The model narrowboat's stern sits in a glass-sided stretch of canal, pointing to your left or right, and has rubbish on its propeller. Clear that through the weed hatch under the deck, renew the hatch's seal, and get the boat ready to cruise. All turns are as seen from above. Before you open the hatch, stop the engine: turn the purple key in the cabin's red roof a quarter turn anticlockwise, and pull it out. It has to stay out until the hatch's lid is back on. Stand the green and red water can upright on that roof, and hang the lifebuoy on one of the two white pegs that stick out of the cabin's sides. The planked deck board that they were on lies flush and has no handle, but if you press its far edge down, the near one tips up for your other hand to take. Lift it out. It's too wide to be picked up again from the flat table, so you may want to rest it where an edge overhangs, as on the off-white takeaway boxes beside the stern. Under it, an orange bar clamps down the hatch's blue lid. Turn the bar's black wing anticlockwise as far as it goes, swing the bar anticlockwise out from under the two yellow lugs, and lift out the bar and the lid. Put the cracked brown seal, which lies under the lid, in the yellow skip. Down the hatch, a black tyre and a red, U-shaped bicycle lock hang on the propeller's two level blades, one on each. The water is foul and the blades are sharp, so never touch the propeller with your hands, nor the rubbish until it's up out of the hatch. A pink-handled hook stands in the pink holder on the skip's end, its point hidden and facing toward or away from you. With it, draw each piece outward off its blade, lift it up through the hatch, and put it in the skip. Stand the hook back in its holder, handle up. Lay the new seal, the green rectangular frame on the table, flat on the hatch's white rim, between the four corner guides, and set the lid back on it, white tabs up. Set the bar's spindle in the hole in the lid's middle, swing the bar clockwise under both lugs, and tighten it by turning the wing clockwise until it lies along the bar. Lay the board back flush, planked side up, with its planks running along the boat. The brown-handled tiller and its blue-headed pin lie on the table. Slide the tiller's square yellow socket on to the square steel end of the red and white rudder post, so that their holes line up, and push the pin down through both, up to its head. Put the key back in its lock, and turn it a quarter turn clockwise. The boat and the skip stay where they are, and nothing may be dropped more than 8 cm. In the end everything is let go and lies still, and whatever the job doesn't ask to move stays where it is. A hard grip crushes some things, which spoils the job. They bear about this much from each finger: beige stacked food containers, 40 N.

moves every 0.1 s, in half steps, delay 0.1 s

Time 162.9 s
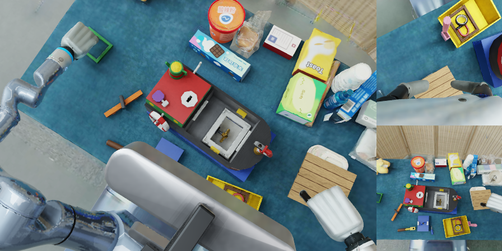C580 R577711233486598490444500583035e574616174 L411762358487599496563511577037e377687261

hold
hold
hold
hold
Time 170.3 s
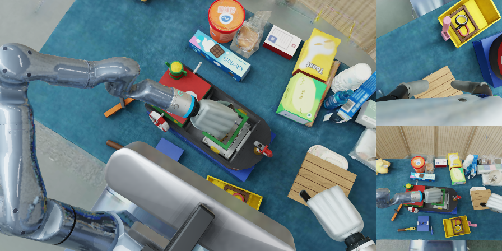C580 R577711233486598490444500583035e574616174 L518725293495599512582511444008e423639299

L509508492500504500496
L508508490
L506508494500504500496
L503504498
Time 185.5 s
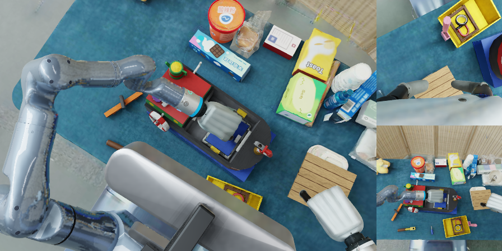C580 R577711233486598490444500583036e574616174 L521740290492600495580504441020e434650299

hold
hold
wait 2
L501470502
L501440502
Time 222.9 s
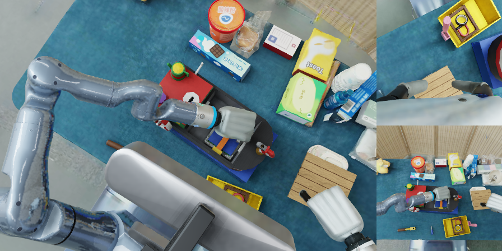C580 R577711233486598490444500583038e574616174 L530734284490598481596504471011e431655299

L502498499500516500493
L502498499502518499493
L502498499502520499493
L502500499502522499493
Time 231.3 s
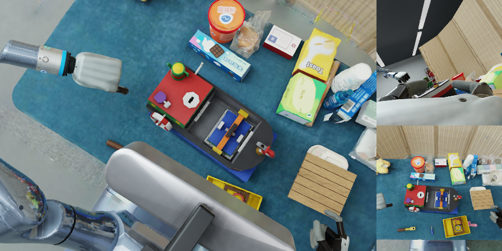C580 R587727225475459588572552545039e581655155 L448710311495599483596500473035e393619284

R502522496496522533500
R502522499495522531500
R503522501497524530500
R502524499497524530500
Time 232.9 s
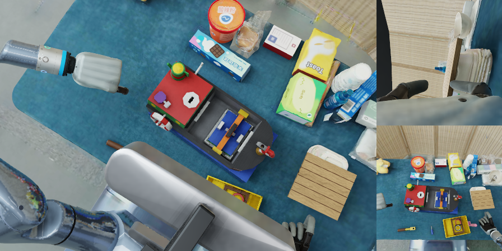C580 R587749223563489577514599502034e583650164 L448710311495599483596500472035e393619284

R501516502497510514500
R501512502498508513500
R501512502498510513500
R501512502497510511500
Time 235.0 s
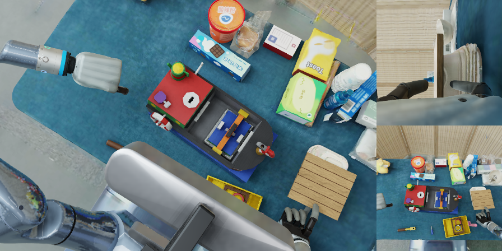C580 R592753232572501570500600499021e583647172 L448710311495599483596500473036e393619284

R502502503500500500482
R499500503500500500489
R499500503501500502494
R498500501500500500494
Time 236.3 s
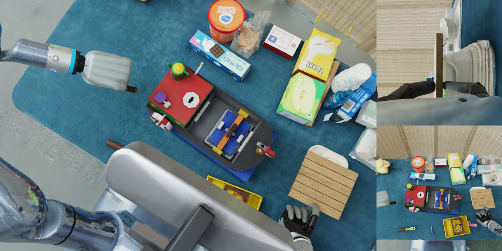C580 R591746234572501569499600499010e582640176 L456709313495599485596500472036e396618284

R486440511497508495495 L556490508502504499494
R480430517498508492495 L569486510503504498500
R492456510499504494495 L541492506
R489460509495502499495 L543492505502502499492
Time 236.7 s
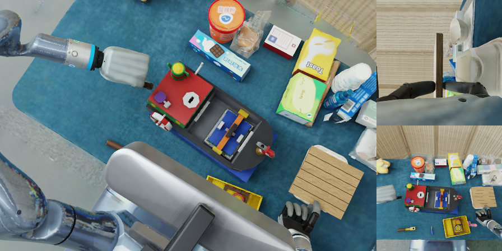C580 R588736236575500566502600497010e578629183 L466707314495599487596500470032e400617286

R485450509489504502495 L560490506502504499492
R478444518490504503495 L568486508503504498500
R480444514486510499495 L567488511503504498493
R478440513482512497495 L570488512503504498493
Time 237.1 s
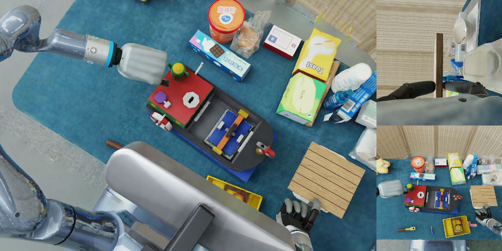C580 R584726237578507562500599488010e568615190 L478705316495599488595501469020e405618288

R478442518485512498495e396416556 L566488509
R476440519490514492495 L563488508503504498494
R473436521493518485495 L566488509503504498494
R466438521495514484495 L567488506503504498500
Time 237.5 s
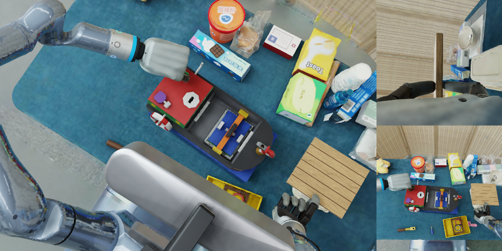C580 R579714241585508553504598478010e548601201 L491703319497599490594500467009e411619291

R462442525502512485495e411470511 L560490506504504500494
R460446526508508486495e445480498 L555490506504504500493
R456448529509504488495 L554490507
R473470517505502492495 L532496502
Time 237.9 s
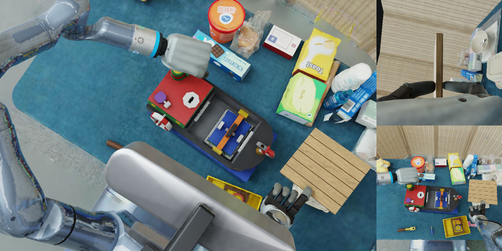C580 R570703247588498547512598482010e531595204 L504700320497600492594500465000e418621293

R468478521504502495495 L509500499
R456476529505504497495
R440472541506502499495
R466482521
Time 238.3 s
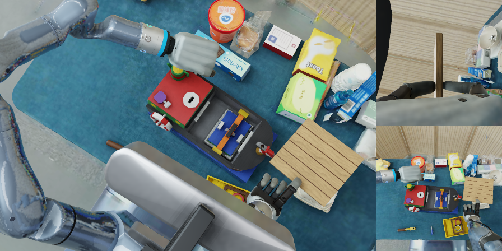C580 R561698252589495546513598485010e524595204 L504700320497600492594500465000e419621293

R466492521500504500495
R453494531497506499495
R436494541499508503495
R463498520
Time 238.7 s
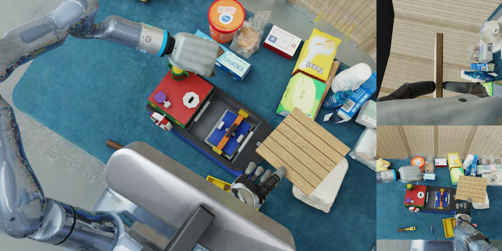C580 R551697259591496542511598484010e521597207 L504701320497600492594500465000e419621293

R465504519498504501495e495516519
R451506527498506504495e491522528
R436508536500506507495
R465506519
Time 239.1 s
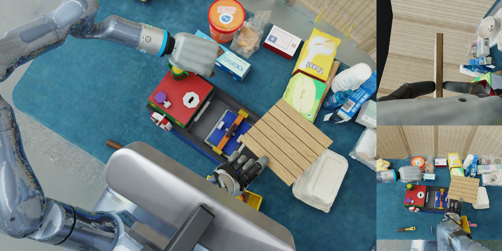C580 R543698264592499539508598484010e518600211 L504701320497600492594500465000e419621293

R464510517499504503495
R452516524499506505495
R435520532501504509495
R463514515499504505495
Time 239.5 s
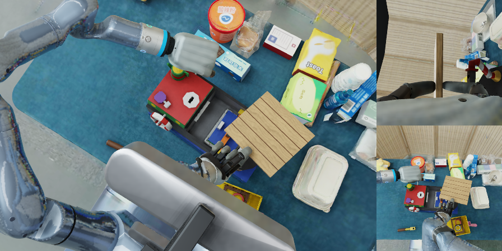C580 R532701270593503536502599484010e514605216 L504701320497600492594500465000e419621293

R463518513500502507495
R455526518502504511495
R440534524504506514495
R464522514502504508495
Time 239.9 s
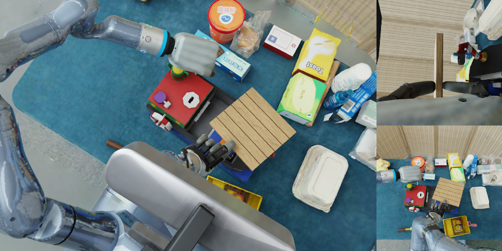C580 R523705274594510533495599486010e511609219 L504701320497600492594500465000e419621293

R465524512501502506495e497524518
R458528516502502508495e495530519
R456530517502502511495
R468524512501502509495
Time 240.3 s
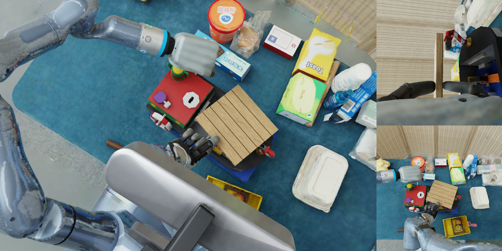C580 R516710277594514532489599487010e509614222 L504701320497600492594500465000e419621293

R478516506
R488518503501502502495
R494520501
R495520503
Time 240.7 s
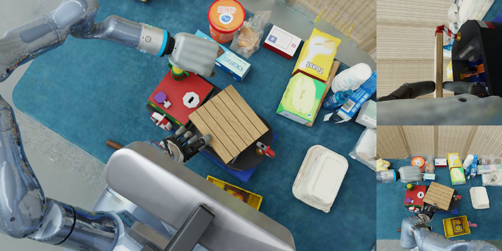C580 R513714277594517530486598488010e508617224 L504701320497600492594500465000e419621293

R498516504
R497514502501500502495
R498512501
R501512502
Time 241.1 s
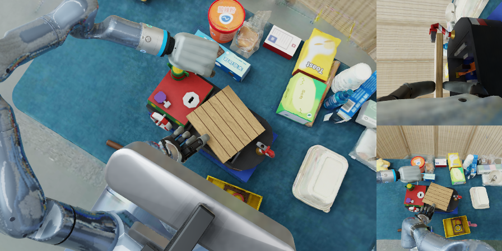C580 R511717278594518531485598489010e506619225 L504701320497600492594500465000e419621293

R501514502
R501508502
hold
hold
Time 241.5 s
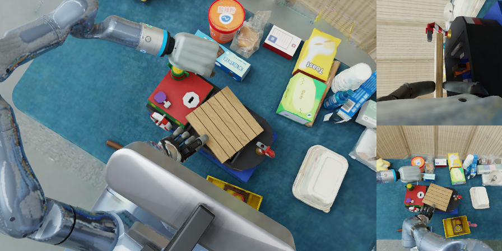C580 R511719278594518531485598488010e508620225 L504701320497600492594500465000e419621293

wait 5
R507494496489488504495
R515488493479478508495
R519482489476478507495
R516482488475478508495
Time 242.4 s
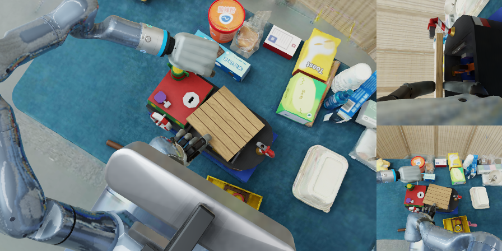C580 R514717278588524541486596475010e515619226 L504701320497600492594500465000e419621293

R516482488476478510495
R516484488476478510495
R511498491484486508495
R506512494493496504495
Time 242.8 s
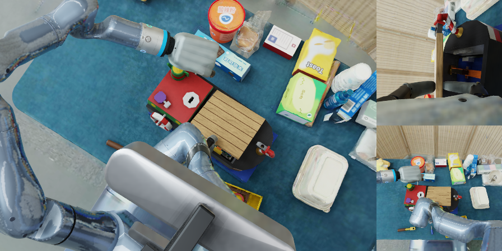C580 R517714276579536550486590458010e523619226 L504701320497600492594500465000e420621294

R500518496 L521518485
R496520498 L541534471
R497514499 L538528470
R497508502 L538526475
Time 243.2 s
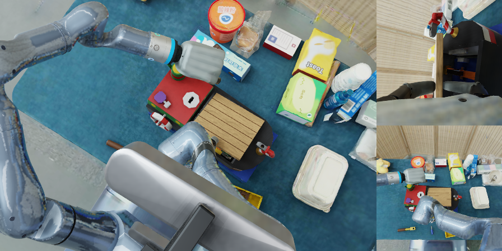C580 R517718275578537550485589457010e524621227 L510706316496600492593501464000e422624295

R495504503 L545534470
R493502504 L551538460
R495500503 L530522477
R494500501 L530522477
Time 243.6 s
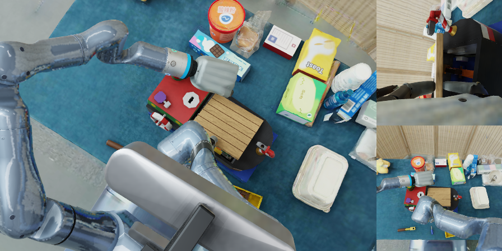C580 R517718276579537550485589457010e524622227 L518712310497600492593500464000e426629297

R492502502 L542532472
R490502503 L551540460
R491500501 L530524477
R495504499502502508495 L529526478
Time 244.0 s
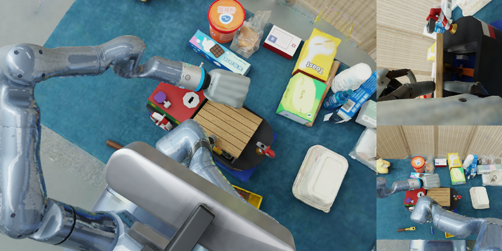C580 R516719277579537550485589457010e524622227 L525718304497600492593500464000e431635298

R495506499506504510495e530498496 L535532477
R498506501506504510495 L535534472
R497504502505502509495 L527526483
R499504503504502507495 L515526491
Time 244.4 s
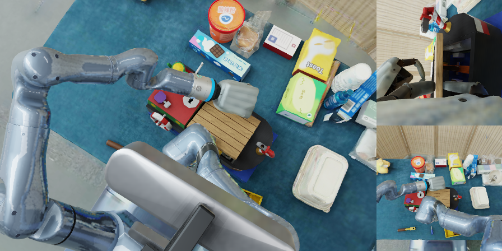C580 R516720277578540549479589461010e528622227 L532725300497600493593501465000e434641299

R499506503505500504495 L505524497
R499506503504500502495 L500522500
R500504500502502503495 L501518502
R499502503 L501512502
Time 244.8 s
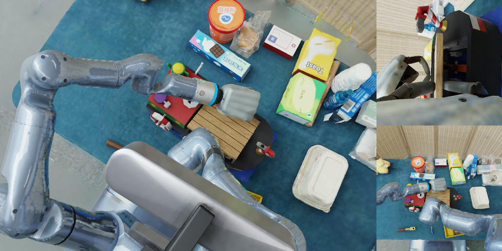C580 R516722277577541549476590463010e529622226 L533729300497600492594500465000e435645299

R501504502 L500510500
R500506500 L500512500
R502508499 L499512503
R502508499 L499512503
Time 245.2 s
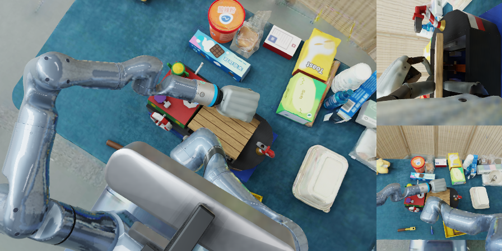C580 R516723277577541549475590463010e530622227 L533731300497600492594500465000e436647299

R500506500 L500510500
L498506501
hold
hold
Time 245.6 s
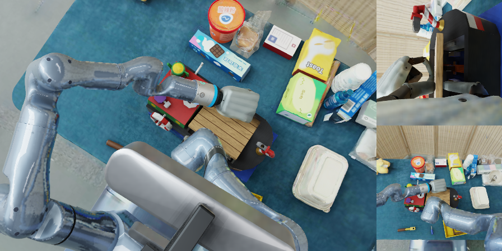C580 R516723277577541549475590463010e530623227 L533733300497600492594500465000e436648299

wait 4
R498500497500500500514
R497500495500500500509
R496498493500500500518
R496494498500500500515
R489484478502500499508
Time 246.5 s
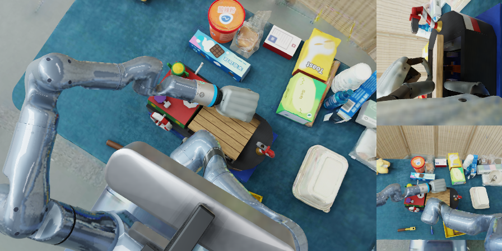C580 R516724276577541549475589463021e530621226 L533733300497600492594500465000e436648299

R480474456
R514476461503496498500
R554482477506494499500
R575488481505496497500
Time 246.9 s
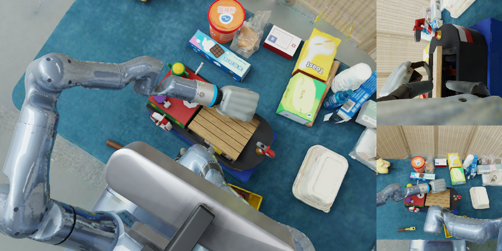C580 R518720268576540551477590463021e534616222 L533733300497600492594500465000e436648299

R572488480 L501498502
R572490480506498499500e561488466 L502498503
R575490481506498499500e563490462 L503496505
R543492490 L504496502
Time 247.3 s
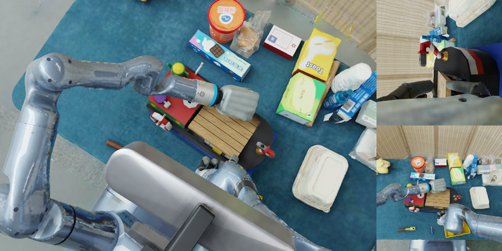C580 R532719262575538554479591465021e544612216 L533733301496600492594501465000e436648299

R541492491504500500500 L505496501
R556492485504496500500 L507496500
R575490478504498495500 L508496502
R547492488 L506496499
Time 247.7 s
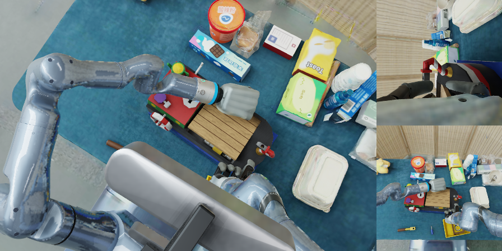C580 R543718259574536556480592466021e552611209 L533733302496600493594501465000e437648299

R545494489 L505492497
R558492484504498500500 L507490496
R574490476506498499500 L507488496
R546492487e530500465 L505490497
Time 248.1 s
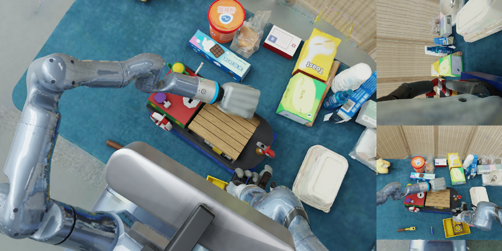C580 R553717256573535559482593468021e558610202 L533732302496600493594501465000e437647299

R548494487503502498505e529504466 L500478496
R558494484503498498505 L497466490
R574492476503498498500 L497460490
R546492487 L501472495
